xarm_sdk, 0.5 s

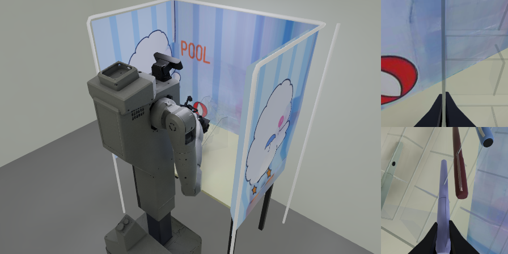R 487 -2 169, 63 7 -77, 77 4 64, 11. L 649 221 159, 81 -47 -34, -50 -87 1, 4. Camera -836 -994 1319, 63 54 -56, 65 -76 0
right.set_servo_cartesian([487.4, -2.1, 168.9, 140.4, -1.8, 94.3])
right.set_gripper_position(108)
left.set_servo_cartesian([649.0, 221.1, 158.7, 178.3, -70.1, -28.2])
left.set_gripper_position(34)

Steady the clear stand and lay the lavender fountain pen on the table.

right.set_servo_cartesian([477.1, -10.0, 186.6, 141.0, -2.6, 94.3])
right.set_gripper_position(32)
left.set_servo_cartesian([649.2, 221.1, 158.7, 178.8, -70.1, -28.7])
left.set_gripper_position(0)
